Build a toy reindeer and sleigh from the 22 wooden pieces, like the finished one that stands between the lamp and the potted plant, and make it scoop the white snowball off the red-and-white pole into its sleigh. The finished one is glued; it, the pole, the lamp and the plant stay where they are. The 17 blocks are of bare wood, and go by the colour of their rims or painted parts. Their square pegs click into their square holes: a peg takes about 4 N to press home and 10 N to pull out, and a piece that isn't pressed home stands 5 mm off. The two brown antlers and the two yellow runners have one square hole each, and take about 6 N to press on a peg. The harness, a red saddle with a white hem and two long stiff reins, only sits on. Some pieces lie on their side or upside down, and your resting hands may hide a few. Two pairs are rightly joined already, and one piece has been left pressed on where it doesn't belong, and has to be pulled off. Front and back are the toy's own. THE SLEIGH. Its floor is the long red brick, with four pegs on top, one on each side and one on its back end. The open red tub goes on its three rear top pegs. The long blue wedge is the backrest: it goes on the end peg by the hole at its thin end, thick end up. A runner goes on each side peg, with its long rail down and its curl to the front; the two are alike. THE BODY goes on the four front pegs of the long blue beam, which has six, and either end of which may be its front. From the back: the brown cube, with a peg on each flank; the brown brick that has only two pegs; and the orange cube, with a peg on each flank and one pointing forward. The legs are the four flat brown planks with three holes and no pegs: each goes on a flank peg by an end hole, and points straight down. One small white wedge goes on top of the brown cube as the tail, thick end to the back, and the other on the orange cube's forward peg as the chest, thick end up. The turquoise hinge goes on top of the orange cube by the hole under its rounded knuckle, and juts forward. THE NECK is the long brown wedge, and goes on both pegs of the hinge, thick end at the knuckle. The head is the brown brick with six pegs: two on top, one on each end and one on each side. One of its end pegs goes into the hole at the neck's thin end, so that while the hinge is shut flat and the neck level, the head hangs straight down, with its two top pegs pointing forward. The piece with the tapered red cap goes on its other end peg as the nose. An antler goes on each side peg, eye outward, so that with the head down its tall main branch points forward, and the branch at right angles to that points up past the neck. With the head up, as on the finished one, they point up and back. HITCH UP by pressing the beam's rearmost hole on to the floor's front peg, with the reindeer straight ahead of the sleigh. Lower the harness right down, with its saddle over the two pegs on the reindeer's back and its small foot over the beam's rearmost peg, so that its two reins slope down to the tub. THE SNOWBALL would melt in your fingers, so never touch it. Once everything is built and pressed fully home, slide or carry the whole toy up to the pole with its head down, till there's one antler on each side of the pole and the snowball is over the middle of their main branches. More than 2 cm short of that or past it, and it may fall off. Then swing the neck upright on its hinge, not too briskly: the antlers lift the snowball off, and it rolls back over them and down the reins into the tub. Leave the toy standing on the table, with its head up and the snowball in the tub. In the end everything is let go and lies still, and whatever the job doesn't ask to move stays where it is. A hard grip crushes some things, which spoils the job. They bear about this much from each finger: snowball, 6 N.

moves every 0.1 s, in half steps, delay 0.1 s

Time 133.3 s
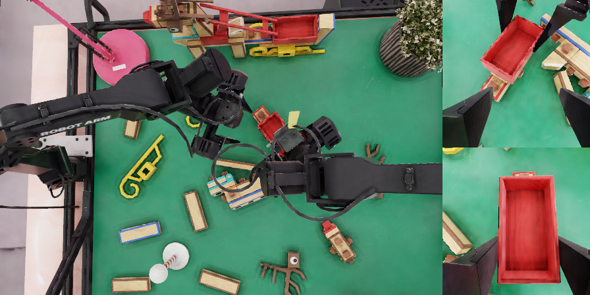C583 R514688258463586535577508563052 L491679262559576475460501408064

R503508500
R504508498497500497490
R504510496
R503510497
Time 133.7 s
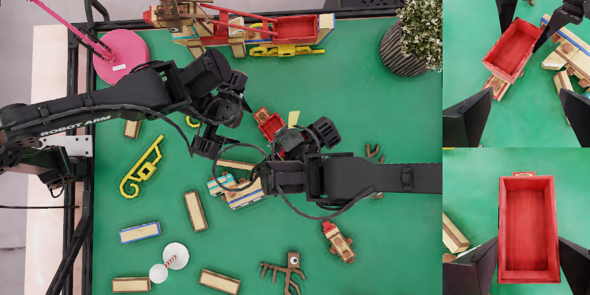C583 R515689258463587534577508563052 L491679262559576475460501408064

R503508500500500497490
R501510501
R500510500
R504512498
